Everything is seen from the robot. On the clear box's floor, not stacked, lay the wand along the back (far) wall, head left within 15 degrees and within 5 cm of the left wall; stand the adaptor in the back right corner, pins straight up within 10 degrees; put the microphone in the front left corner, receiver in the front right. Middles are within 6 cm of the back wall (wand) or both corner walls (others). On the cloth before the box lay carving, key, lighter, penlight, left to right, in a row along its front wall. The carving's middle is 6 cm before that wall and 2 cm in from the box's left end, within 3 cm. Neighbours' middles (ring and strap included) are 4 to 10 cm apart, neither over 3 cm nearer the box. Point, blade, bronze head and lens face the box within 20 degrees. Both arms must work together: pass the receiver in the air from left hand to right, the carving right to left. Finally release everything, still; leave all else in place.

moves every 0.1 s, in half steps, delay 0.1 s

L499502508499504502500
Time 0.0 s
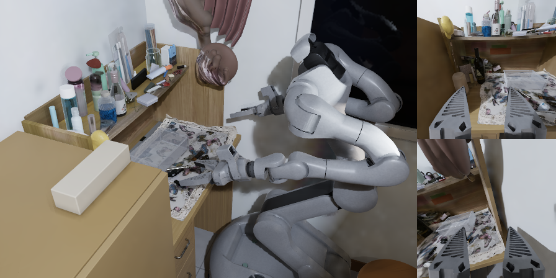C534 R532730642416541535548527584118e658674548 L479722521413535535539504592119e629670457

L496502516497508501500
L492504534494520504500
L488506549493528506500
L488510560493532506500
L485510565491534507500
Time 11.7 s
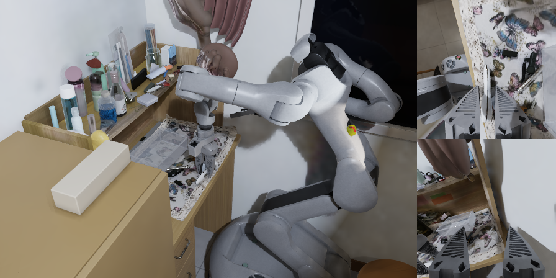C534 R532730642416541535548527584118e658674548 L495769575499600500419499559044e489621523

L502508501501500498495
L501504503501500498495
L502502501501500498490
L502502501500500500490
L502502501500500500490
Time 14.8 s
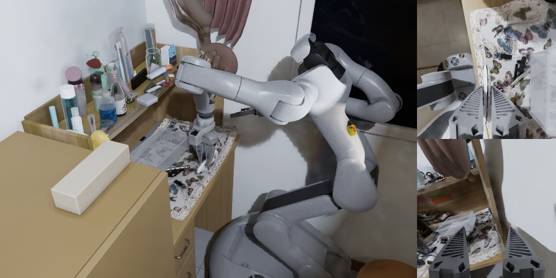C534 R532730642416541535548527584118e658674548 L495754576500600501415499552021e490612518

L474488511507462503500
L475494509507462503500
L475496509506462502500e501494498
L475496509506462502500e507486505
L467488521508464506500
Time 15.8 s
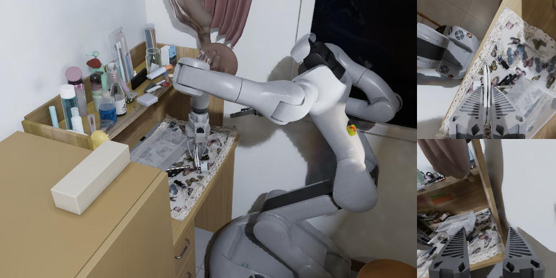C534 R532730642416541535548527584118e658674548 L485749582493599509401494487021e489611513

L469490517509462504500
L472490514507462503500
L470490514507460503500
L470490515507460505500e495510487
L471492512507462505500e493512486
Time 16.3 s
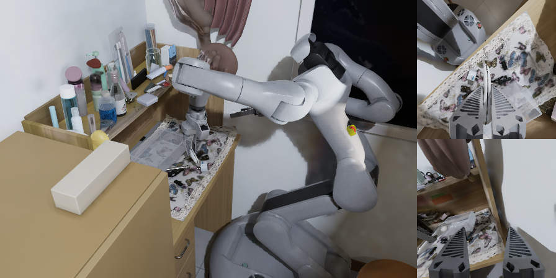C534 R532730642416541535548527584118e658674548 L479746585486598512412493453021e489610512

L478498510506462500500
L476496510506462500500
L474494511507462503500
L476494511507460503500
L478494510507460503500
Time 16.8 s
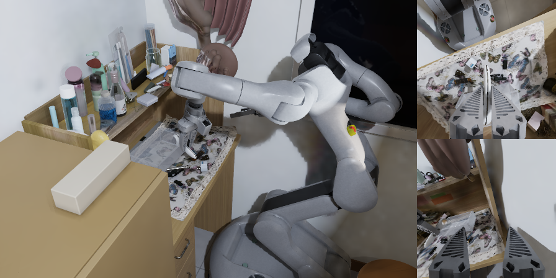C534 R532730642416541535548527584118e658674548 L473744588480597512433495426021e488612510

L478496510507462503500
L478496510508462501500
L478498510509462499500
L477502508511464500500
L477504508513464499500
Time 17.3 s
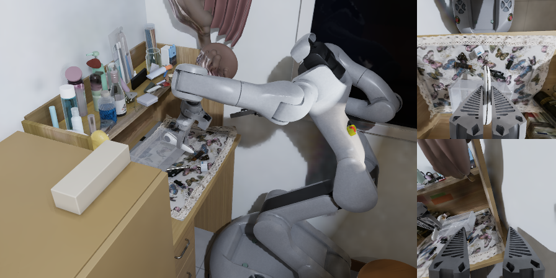C534 R532730642416541535548527584118e658674548 L467742592475596512461502408021e487614509

L479506509514464497500
L479506509516464498500e497508497
L480506511516462498500e498506499
L476500511515464500500
L477502512516464498500
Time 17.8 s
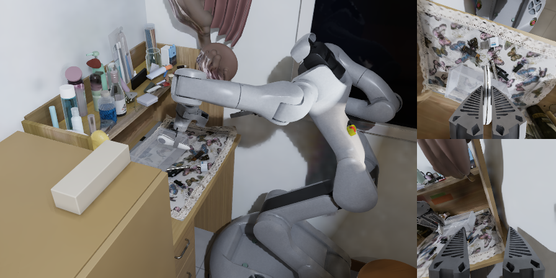C534 R532730642416541535548527584118e658674548 L462742595472594517493515401021e486617508

L479506509514464497500
L477508508514464497500
L479508509516464498500
L479508509516464498500
L482508507514464497500
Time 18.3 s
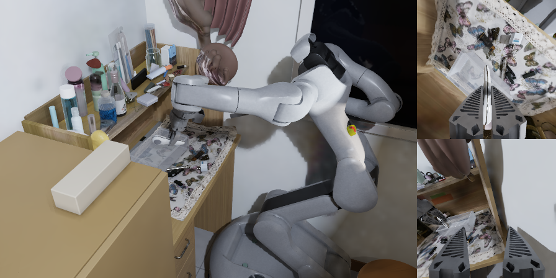C534 R532730642416541535548527584118e658674548 L456742599467592520524529407021e485622508

L482508507514464497500
L477510508514464497500
L477510508514462497500
L478510506513462499500
L481512505513464499500
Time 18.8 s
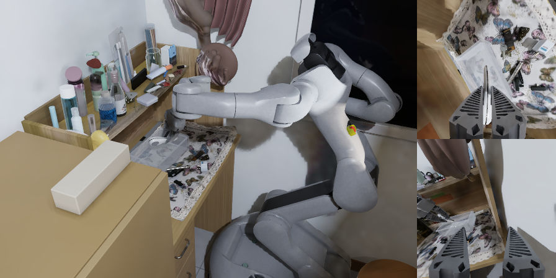C534 R532730642416541535548527584118e658674548 L450742602462590522552541425021e483630510

L481512505514464497500
L481514505514464497500
L481516505512464497500
L483516504512464497500
L481524505512470497500
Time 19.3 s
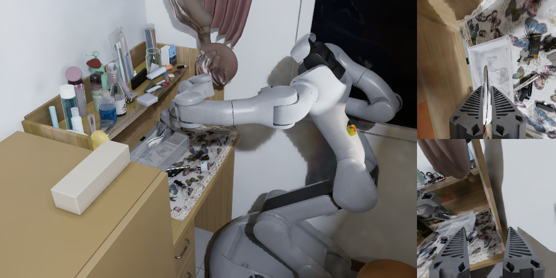C534 R532730642416541535548527584118e658674548 L444742606456587521572549451021e483640514

L479538504508474497500
L474554504503484497500
L469558511502492501500
L471566512
L471560512
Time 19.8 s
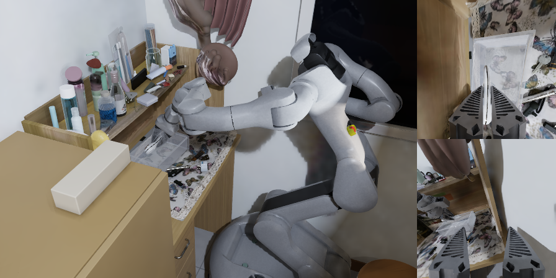C534 R532730642416541535548527584118e658674548 L437752608454587520580550466021e485650519

L478544506
L481534505
L481532505
L483530504
L486524503
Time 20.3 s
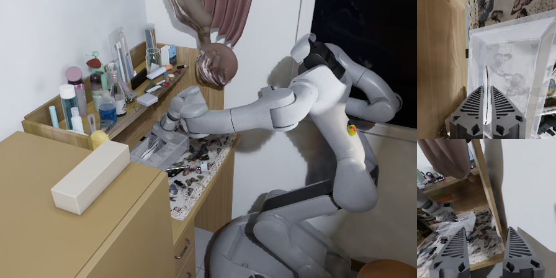C534 R532730642416541535548527584118e658674548 L432762610455587520580549466021e487655522

L490514502
L491512501
L491512501
L489512500
L491510501
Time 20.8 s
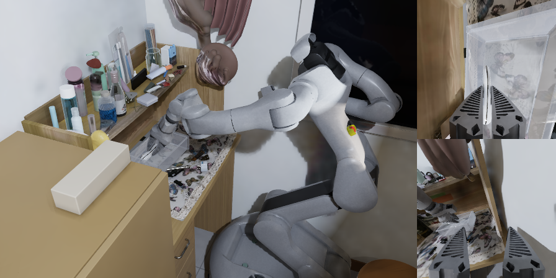C534 R532730642416541535548527584118e658674548 L431765611455587520580549466021e488657524

L491510501
L492508499
L492508499
L492508499
L494506500499500502514
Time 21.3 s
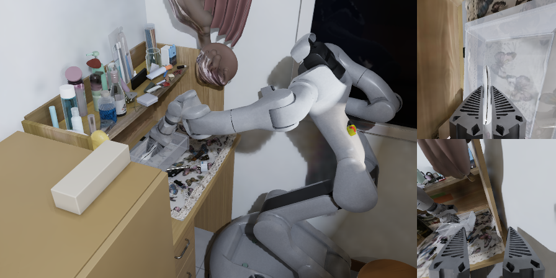C534 R532730642416541535548527584118e658674548 L430767612455587520580549466021e489658525

L494502498499500502513
L494502498499500502508
L494502498
L496502498
hold
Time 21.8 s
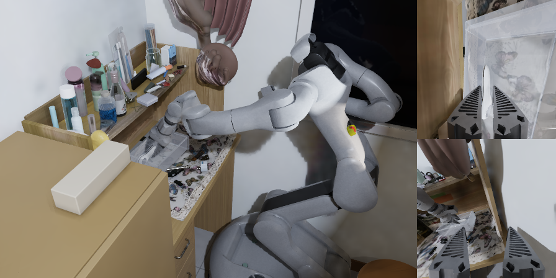C534 R532730642416541535548527584118e658674548 L429768612454587520580550466032e489658526

hold
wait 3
L503492497
L507484494
L519460491
L530440486
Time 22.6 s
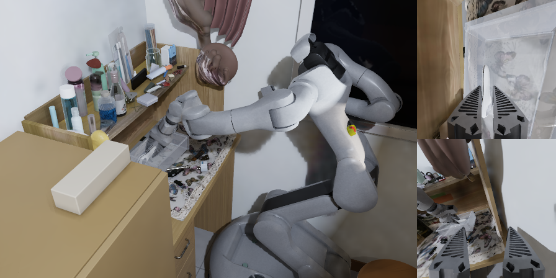C534 R532730642416541535548527584118e658674548 L430766611454587519579550466032e488657524

L540426482501502498500
L548418479500502496500
L551432476497510492505
L553448477494518489505
L556468476491524485507
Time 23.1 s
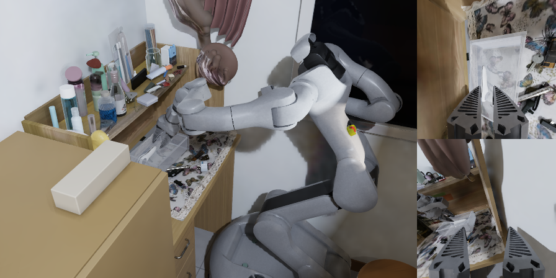C534 R532730642416541535548527584118e658674548 L442750606458588520579547461035e484647516

L554476479490530483505
L556482480491532481507
L553480481491532481506
L557484478491532481508
L557484478491532481506
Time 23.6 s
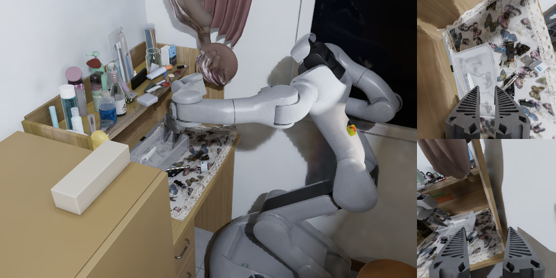C534 R532730642416541535548527584118e658674548 L456746601478595520571530436045e483635508

L559488479491532481507
L556490480491532481505
L554500479493532480500
L554510479498532480500
L554520479500532478500
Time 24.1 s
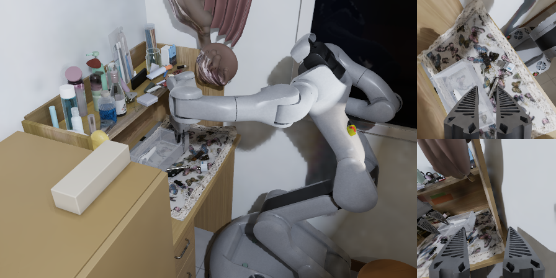C534 R532730642416541535548527584118e658674548 L470745596499599517552515416052e483630504

L556528480501532477500e499504493
L556532480503532477500e499506502
L549522488504532480500
L549522488504530480500
L547524485501526481500
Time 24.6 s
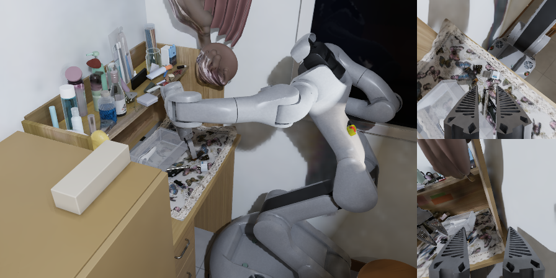C534 R532730642416541535548527584118e658674548 L483752591522596515528509404052e482633503

L539520486502520486500
L533516490501516487500e501500522
L527512492500514489500e504494528
L516498504503512493500
L516500503503510493500
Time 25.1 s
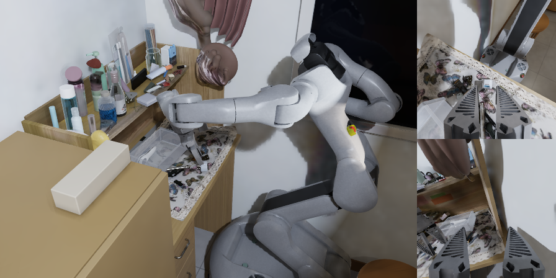C534 R532730642416541535548527584118e658674548 L490758588534593511513508401052e482636508

L519504497500508494500
L516502498502506494500e503488519
L513500499502504494500e504484521
L506492507502504496500
L508496506502506496500
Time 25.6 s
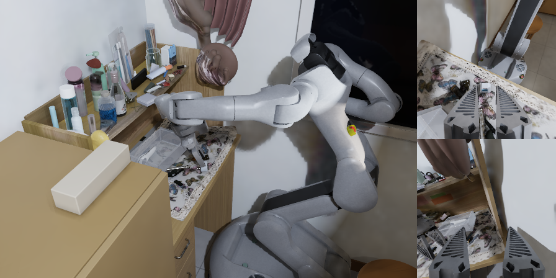C534 R532730642416541535548527584118e658674548 L493759587539592510507508401052e483636511

L511500500502504496500
L509498499
L504496502e502492510
L506496502e502490510
L501492507
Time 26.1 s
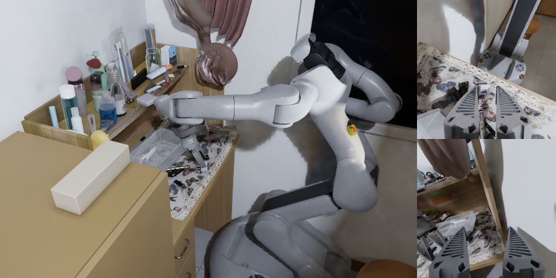C534 R532730642416541535548527584118e658674548 L494760586540591510505508400052e483636513

L502494505
L504496502
L504498500
hold
hold
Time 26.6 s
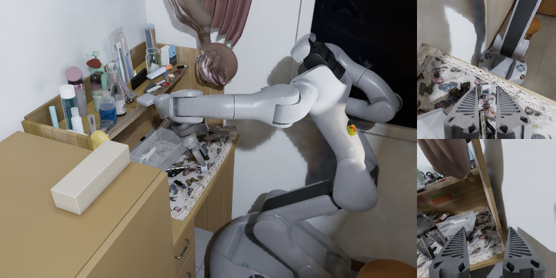C534 R532730642416541535548527584118e658674548 L494759587540591510505509401052e483636513

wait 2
L501506503
L501512503
L498524504
L498532504499498502500
L497538501e504512521
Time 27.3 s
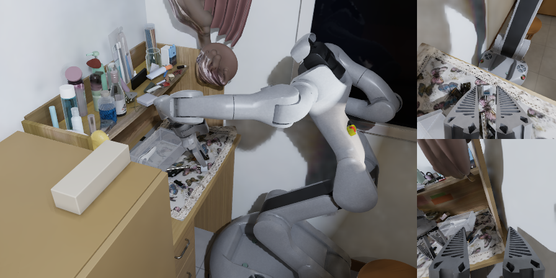C534 R532730642416541535548527584118e658674548 L495762588541591511506509401052e484637515

L496538500e505514524
L497524507
L500520504
L498516499
L497512497
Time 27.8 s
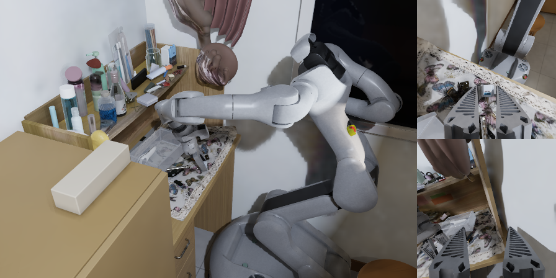C534 R532730642416541535548527584118e658674548 L495768589540591511506509401052e484640518

L497508497498500499495
L495506496498500499495
L499504497500498500492
L500502500500498500492
L496502498499500502492
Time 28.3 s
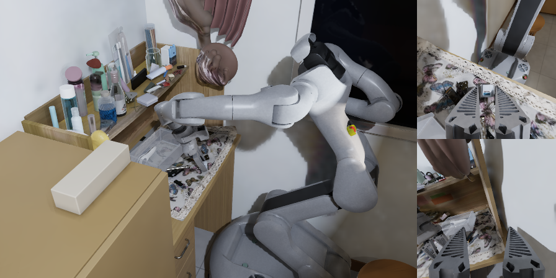C534 R532730642416541535548527584118e658674548 L495769589541591511506509401042e485641519

L496502498499500502492
L496502498499500502492
L498502499500500500492
L498502499500500500495
L499502497500500500495
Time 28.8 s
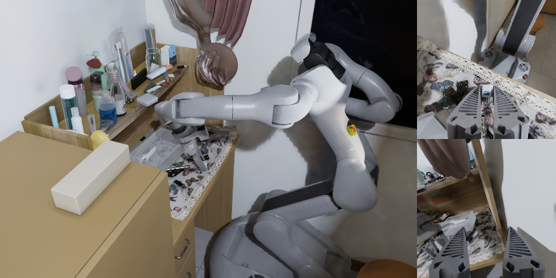C534 R532730642416541535548527584118e658674548 L495769589540591511507509401035e484641519

L501492498500500500506
L501484498
L499470497
L499458497
L500460500e502464496
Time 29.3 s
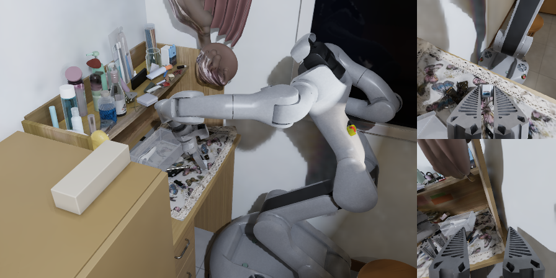C534 R532730642416541535548527584118e658674548 L495766588540591510506508401035e484638517

L498468504e502470501
L499478508
L504488506
L505494504
L505494504
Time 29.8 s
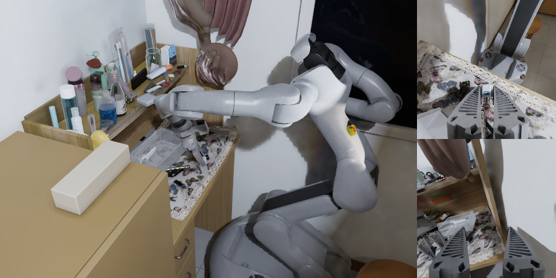C534 R532730642416541535548527584118e658674548 L494761588540591510506508401035e484634517

L505496504
L505496504
L503496503
L501498503
hold
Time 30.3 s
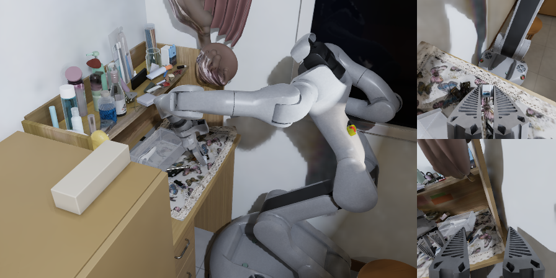C534 R532730642416541535548527584118e658674548 L495761588540591510507508401035e484633516

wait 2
L497496503503502503500
L493492506503504508500
L484486508508510516500
L475482513512514523500
L470474515515518526500
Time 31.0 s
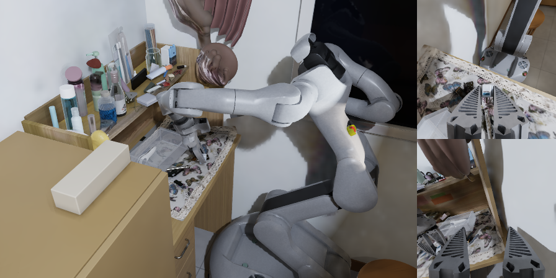C534 R532730642416541535548527584118e658674548 L494758590534593513501514401035e484629515

L466470518516518529500
L465468520516518529500
L465468520516518529500
L465468520517518531500
L465466520517518531500
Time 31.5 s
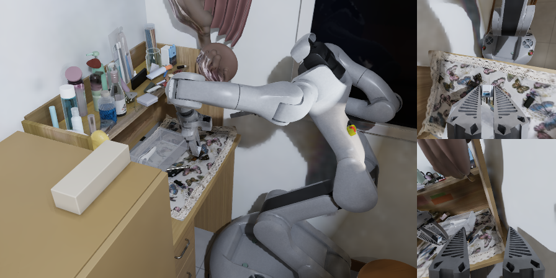C534 R532730642416541535548527584118e658674548 L486751595514596523480526406035e485619508

L467466521518520529500e503480462
L467468521518520529500e501488461
L468474524516518529500
L466480525514516530500
L463488526510516533500
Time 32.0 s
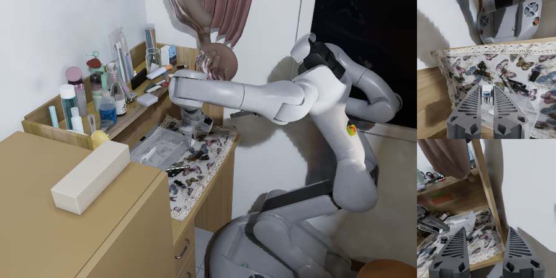C534 R532730642416541535548527584118e658674548 L478744601494593536456531415035e486614501

L462494528509516534500
L463498530509518534500
L465500531508518534500
L465502531508516534500
L468504530508516534500e491528516
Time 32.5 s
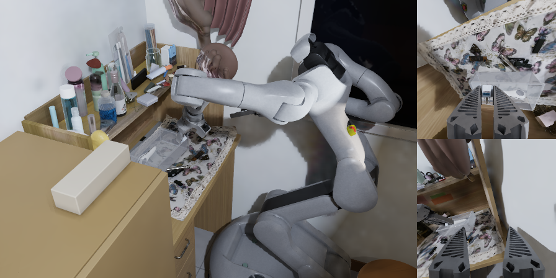C534 R532730642416541535548527584118e658674548 L468743608473585546437520425035e486615504

L469506528506516533500e491532516
L469508526506516531500
L470512531505514528500
L468516534506512526500
L468530539504508517500
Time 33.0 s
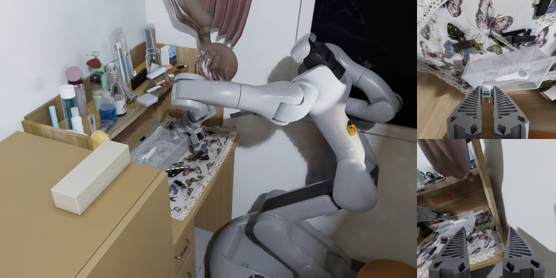C534 R532730642416541535548527584118e658674548 L458744615457572555424504436035e485622509

L470540540503504508500
L470544546502504505500
L472550545
L486534529
L489536526
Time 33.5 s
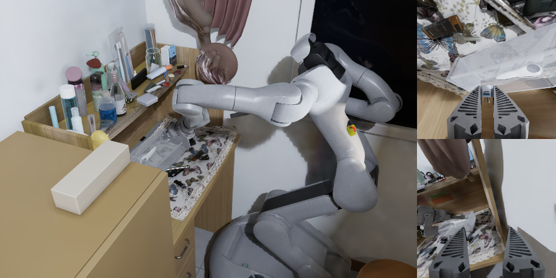C534 R532730642416541535548527584118e658674548 L450753625454568557422500438035e485631519

L482538533
L487536527
L491532520e505534515
L491528520e503530512
L491528516
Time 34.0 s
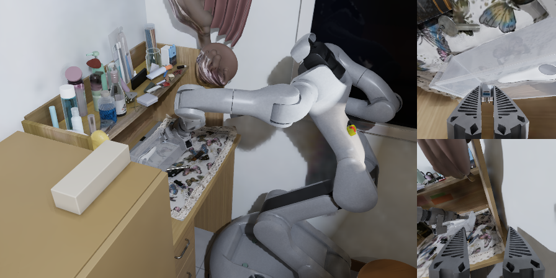C534 R532730642416541535548527584118e658674548 L445761631454568557422500437035e487638525

L494520515
L498512510
L501510509
L498510510
L498510510
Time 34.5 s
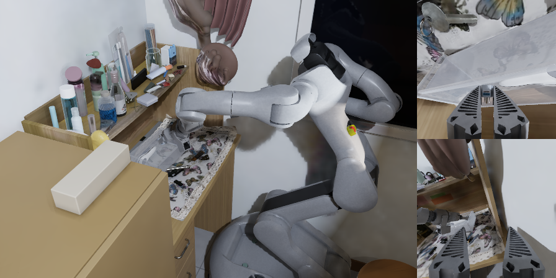C534 R532730642416541535548527584118e658674548 L443764633454568557422500438035e488642527

L499510508
L501510509
L501508509
L500508506
L500506504501500498516
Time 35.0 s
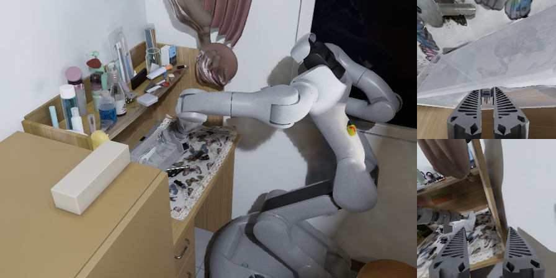C534 R532730642416541535548527584118e658674548 L442766635454568557422499438035e488644529

L504504502501500498516
L504504502500502500510
L504504500
L503504499
hold
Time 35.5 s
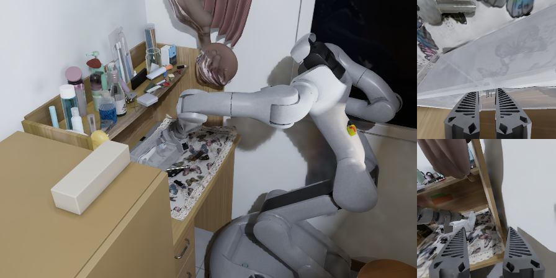C534 R532730642416541535548527584118e658674548 L442766636455568557422500438049e488645529

hold
hold
hold
hold
hold
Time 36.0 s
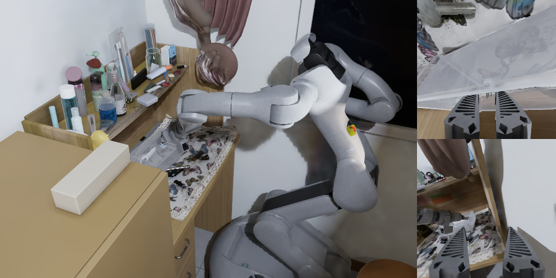C534 R532730642416541535548527584118e658674548 L442767635455568558421500438049e488644529

L504492495
L508486490
L515466476
L522450464
L532432450
L535420443500498500500
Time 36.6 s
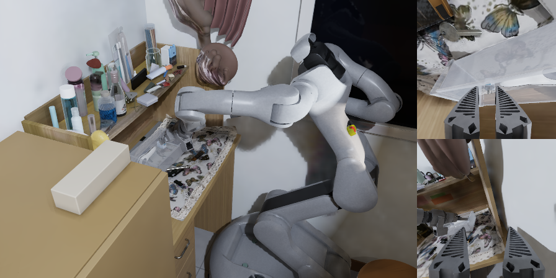C534 R532730642416541535548527584118e658674548 L448761629456569557421500439049e486639523

L531428446501490498500
L524438449502484494500
L519462454501476487496e494480456
L508476460500470485500
L511494459499468482494
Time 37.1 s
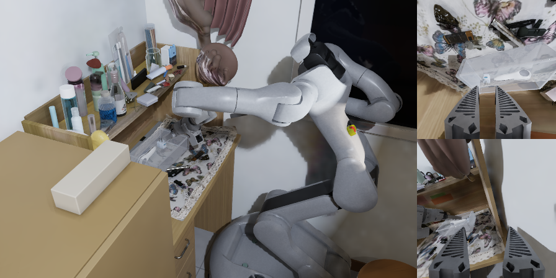C534 R532730642416541535548527584118e658674548 L455747617452571552429504429047e484628511

L512498462500466480500
L511498463500464480495
L511498463500464480500
L511498463500466480495
L511500463500466480500
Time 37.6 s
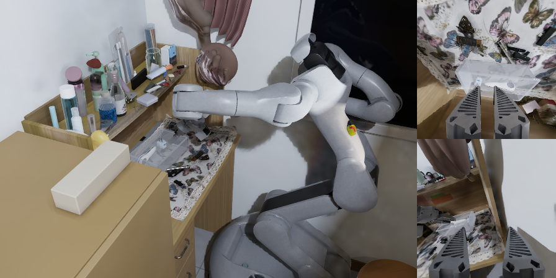C534 R532730642416541535548527584118e658674548 L458746608451579537456514412038e483629509

L511500463498464480494
L512500462498464480500
L509500463499464482495
L509502463499464482500e502486510
L507506464497464486500e506480522
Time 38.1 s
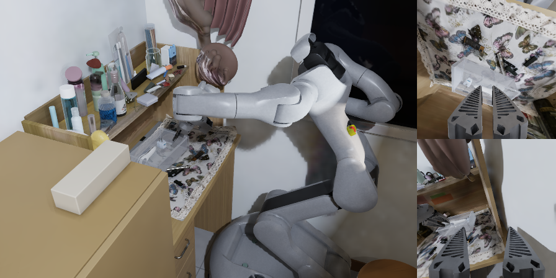C534 R532730642416541535548527584118e658674548 L461745599457587522488518402028e483630508

L495498472499464493500
L496506468498462495500
L500516465498460495500
L501520466496460494500e512492549
L503520467496460494500e515484552
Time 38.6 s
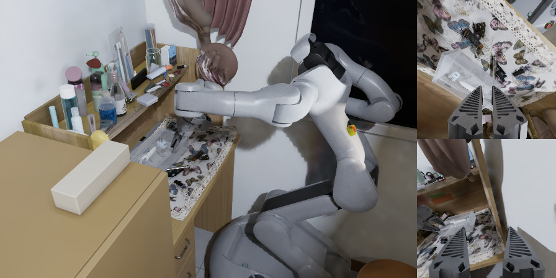C534 R532730642416541535548527584118e658674548 L460748590458591506522516404028e484630514

L492504477498462499500
L494510474497462497500
L501518468496460494500
L501520466495460496500e515502541
L501528468495466496500e515500537
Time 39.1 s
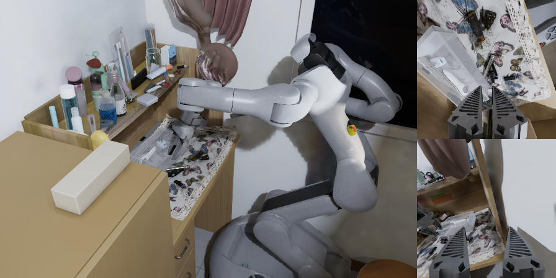C534 R532730642416541535548527584118e658674548 L459752582462592489555513417028e487631524

L488524477498472499500
L493518486499484497500
L499522491499492497500
L499526491e507496514
L499526491499496497500e507494514
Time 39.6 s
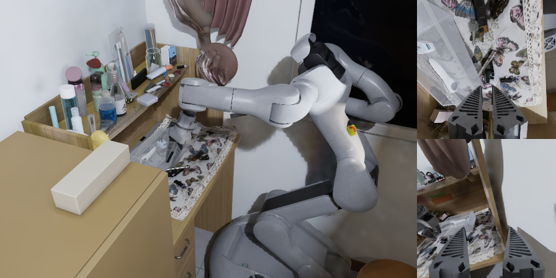C534 R532730642416541535548527584118e658674548 L457758578466592481568511427028e488633529

L491510501
L496512498
L502514494
L502512494
L500510496e505492509
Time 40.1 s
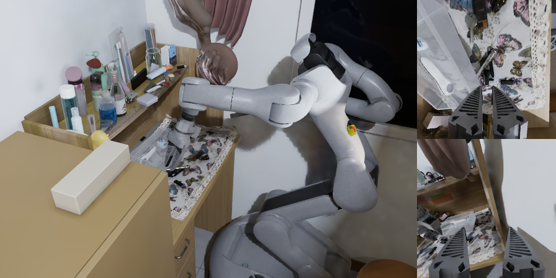C534 R532730642416541535548527584118e658674548 L456761577466592481569511428028e489633530

L499510497e506490511
L497504503
L498506499
L502506496
L503504497
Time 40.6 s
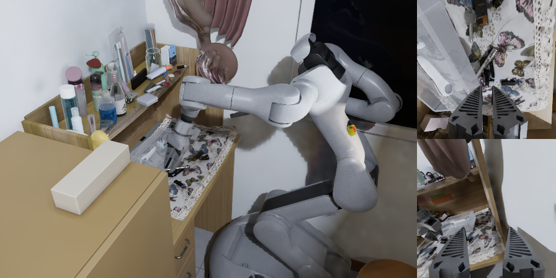C534 R532730642416541535548527584118e658674548 L455763576466592481568511428028e490633531

L505502498
L505502498
L505502498
L505502498
L503502499
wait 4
L497506497
L494510493
